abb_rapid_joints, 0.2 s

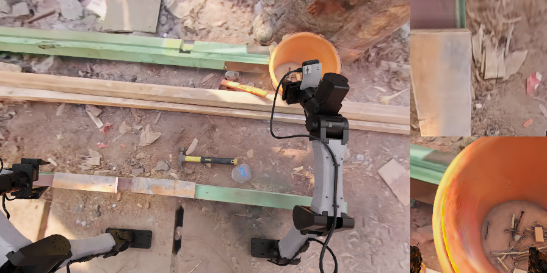R joints -1 128 134 -39 -10 -10, 622 -294 275, 81 16 -56, 22 -98 3, 68. L joints 49 105 107 -86 8 -41, 249 567 204, 18 -1 -98, 98 0 18, 86. Camera 285 -26 914, 19 4 -98, 6 -100 -3
T_ROB_R: MoveAbsJ [-1.3,128.4,133.5,-39.4,-10.5,-9.9], vmax, fine, tool0;
T_ROB_R: g_MoveTo 67.9;
T_ROB_L: MoveAbsJ [49.2,104.9,107.1,-85.6,8.2,-41.5], vmax, fine, tool0;
T_ROB_L: g_MoveTo 86.1;

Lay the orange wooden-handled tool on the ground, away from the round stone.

T_ROB_R: MoveAbsJ [0.9,126.2,133.0,-49.3,-14.3,-15.0], vmax, fine, tool0;
T_ROB_R: g_MoveTo 68.1;
T_ROB_L: g_MoveTo 86.4;
